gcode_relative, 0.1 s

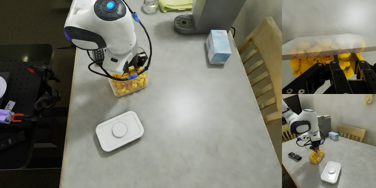R 574 26 71, 12 16 -98, 95 27 16, 26. Camera 578 -391 691, 3 45 -89, 100 -7 0

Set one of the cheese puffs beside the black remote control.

G91 G1 X-0.1 Y0.0 Z0.7 A0.0 B0.0 C0.0 S26.2
